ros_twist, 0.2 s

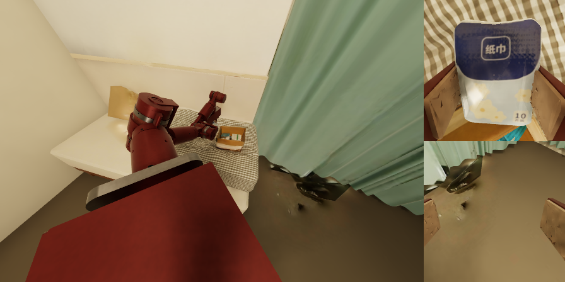R 603 -392 155, 80 3 -60, 3 -100 0, 74. L 429 776 139, 11 9 -99, 92 37 14, 45. Base. Head 63 45. Camera 39 67 794, 32 60 -73, 89 -45 2

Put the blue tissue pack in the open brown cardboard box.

right_twist: {linear: {x: 0.000, y: 0.000, z: 0.000}, angular: {x: 0.00, y: 0.00, z: 0.00}}
right_gripper: {position: 0.074}
left_twist: {linear: {x: 0.034, y: -0.067, z: 0.265}, angular: {x: -0.16, y: 0.00, z: 0.24}}
left_gripper: {position: 0.000}
cmd_vel: {linear: {x: 0.000, y: 0.000}, angular: {z: 0.00}}
head: {pan: 0.00, tilt: 0.00}
